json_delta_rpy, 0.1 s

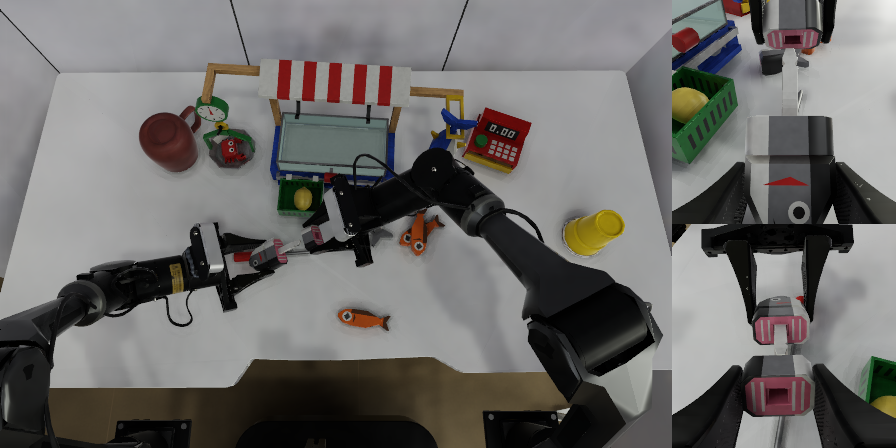R 320 31 105, -20 79 -58, 97 26 2, 37. L 298 121 54, 26 -87 -41, -96 -27 -3, 46. Camera 127 2 757, 31 -1 -95, -2 -100 0

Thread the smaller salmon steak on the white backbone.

{"right": {"position": {"x": -0.2, "y": 0.1, "z": -0.6}, "grip": 0.31}, "left": {"grip": 0.35}}
